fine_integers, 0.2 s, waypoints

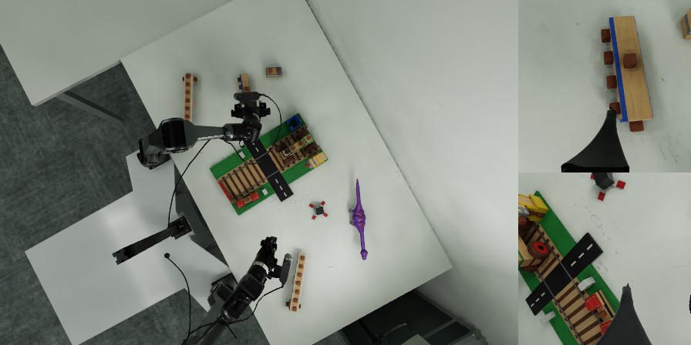R 241 -208 195, 46 18 -87, -53 -73 -43, 47. L 419 289 72, 26 56 -79, 91 -42 -1, 67. Camera 294 -5 1331, 2 4 -100, 88 -47 0
24088,-20800,19484,-25843,9342,-5541,4741,41865,28945,7184,-22615,-14354,-7694,6658

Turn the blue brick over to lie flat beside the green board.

24104,-20823,19470,-25852,9337,-5550,4798,42305,31728,6984,-21918,-14931,-7826,6698
